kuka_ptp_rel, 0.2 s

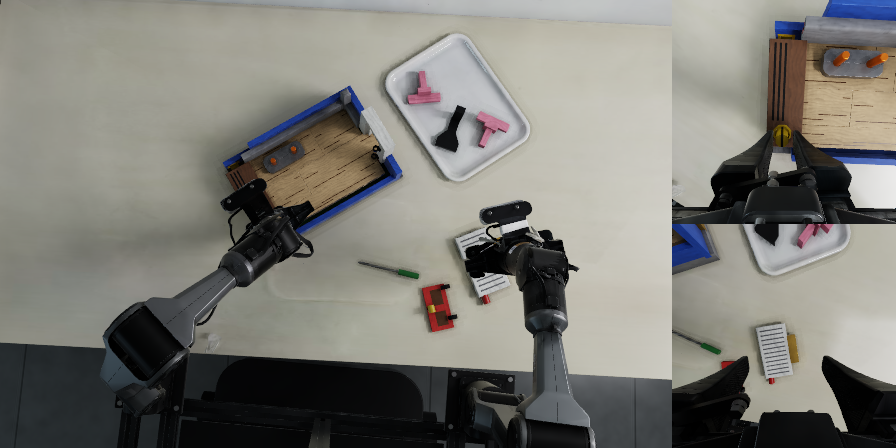R joints -3 83 -47 2 48 -21, 273 -310 111, 23 2 -97, 28 -96 4, 99. L joints -42 108 -66 16 52 -88, 293 109 64, 22 16 -96, 59 -81 0, 28. Camera 127 -26 1315, 14 1 -99, 7 -100 0

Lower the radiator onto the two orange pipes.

R: PTP_REL {A1 0.33, A2 3.10, A3 2.26, A4 0.04, A5 -3.38, A6 -3.15}
R: GRIP(99.5)
L: PTP_REL {A1 0.81, A2 -2.51, A3 -2.82, A4 -1.00, A5 4.75, A6 2.89}
L: GRIP(29.2)
